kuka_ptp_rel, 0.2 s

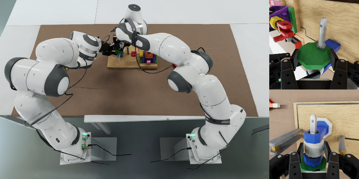R joints 44 44 -10 -66 24 120 29, 598 126 99, 1 33 -94, -2 -94 -33, 46. L joints -55 8 30 -128 -78 140 -144, 556 135 97, 23 -69 -69, 0 71 -71, 61. Camera -179 1 1049, 42 2 -91, 0 -100 -2

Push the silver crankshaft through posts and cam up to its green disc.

R: PTP_REL {A1 -0.01, A2 0.02, A3 0.03, A4 0.06, A5 0.01, A6 -0.06, A7 0.08}
R: GRIP(46.6)
L: PTP_REL {A1 -0.06, A2 0.01, A3 0.06, A4 0.17, A5 0.85, A6 -0.01, A7 -1.16}
L: GRIP(20.2)
